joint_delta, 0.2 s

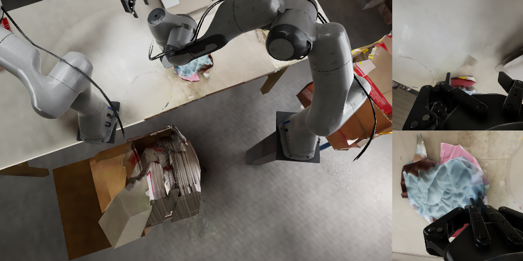R joints 48 43 23 -92 -24 123 51, 270 127 56, 2 -13 -99, -48 87 -13, 9. L joints 65 58 -86 -124 40 112 69, 464 299 157, -26 -27 -93, 90 -42 -13, 88. Camera -304 -10 1147, 22 1 -98, 8 -100 0

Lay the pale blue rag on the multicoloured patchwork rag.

R531527482548478477524491 L500500500500500500500499
